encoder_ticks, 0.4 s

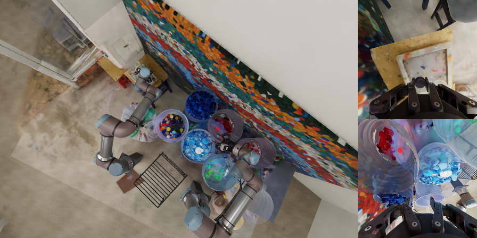R joints 75 -85 92 -89 -45 -99, 564 -205 356, 9 71 -70, -99 15 3, 59. L joints 89 -40 61 -121 -75 -55, 836 572 74, 17 26 -95, -83 56 0, 31. Camera 476 56 1569, 8 4 -100, 43 -90 0
2901,1077,3095,1039,1534,927,59,3059,1592,2746,674,1194,1417,31

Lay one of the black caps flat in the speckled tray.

2901,1077,3095,1039,1534,927,58,3061,1598,2741,676,1196,1415,0
